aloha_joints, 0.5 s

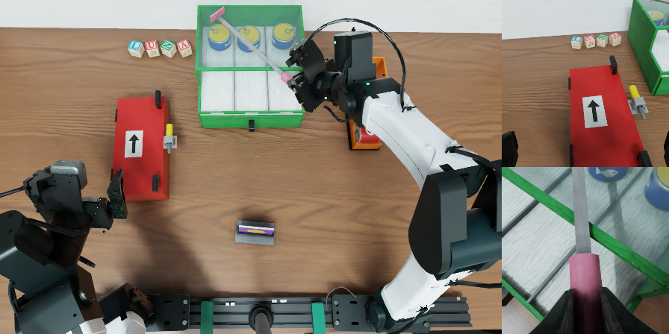R joints 13 111 81 -16 -23 -22, 489 -74 152, 53 51 -68, 69 -72 1, 18. L joints 32 29 28 -25 31 18, 242 306 230, 92 -1 -39, -3 -100 -5, 94. Camera 72 39 785, 32 -2 -95, 0 -100 3
[0.555, 0.506, 0.484, -0.437, 0.543, 0.307, 1.00, 0.232, 1.941, 1.410, -0.278, -0.405, -0.387, 0.20]

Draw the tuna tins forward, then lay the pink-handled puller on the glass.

[0.657, 0.662, 0.619, -0.533, 0.918, 0.477, 1.00, 0.305, 1.735, 1.445, -0.446, -0.283, -0.257, 0.00]
